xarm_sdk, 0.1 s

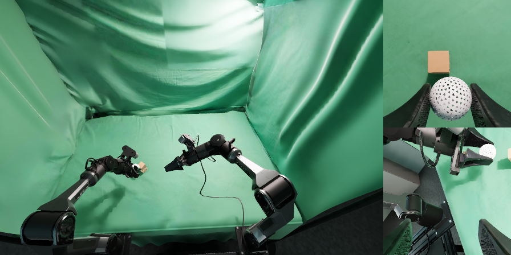R 238 34 247, -16 89 -43, 61 -25 -75, 65. L 311 226 112, 41 -30 -86, -60 -80 -1, 39. Camera -109 -34 896, 65 -3 -76, -6 -100 -1
right.set_servo_cartesian([238.1, 34.2, 247.4, -119.5, -30.1, 26.1])
right.set_gripper_position(553)
left.set_servo_cartesian([311.3, 226.0, 111.8, -179.2, -30.5, -37.1])
left.set_gripper_position(330)

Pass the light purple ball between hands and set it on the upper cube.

right.set_servo_cartesian([239.2, 26.2, 251.5, -120.5, -30.1, 26.2])
right.set_gripper_position(562)
left.set_servo_cartesian([316.6, 231.9, 109.0, -179.7, -28.5, -36.3])
left.set_gripper_position(293)
